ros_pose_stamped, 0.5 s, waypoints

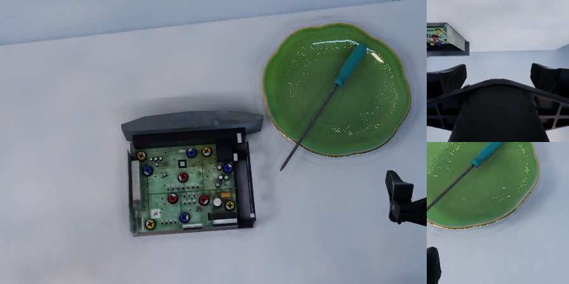R 261 -287 177, 72 1 -70, -7 -99 -9, 89. L 172 280 134, 90 -9 -43, 10 100 1, 100. Camera 95 30 960, 31 -5 -95, -14 -99 0
right_pose: {position: {x: 0.2605, y: -0.2871, z: 0.1765}, orientation: {x: -0.920, y: 0.052, z: -0.387, w: 0.029}}
right_gripper: {position: 0.0886}
left_pose: {position: {x: 0.1717, y: 0.2799, z: 0.1341}, orientation: {x: 0.044, y: 0.846, z: -0.023, w: 0.532}}
left_gripper: {position: 0.0998}

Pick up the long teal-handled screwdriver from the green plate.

right_pose: {position: {x: 0.3519, y: -0.2880, z: 0.1701}, orientation: {x: -0.951, y: 0.143, z: -0.271, w: 0.042}}
right_gripper: {position: 0.0750}
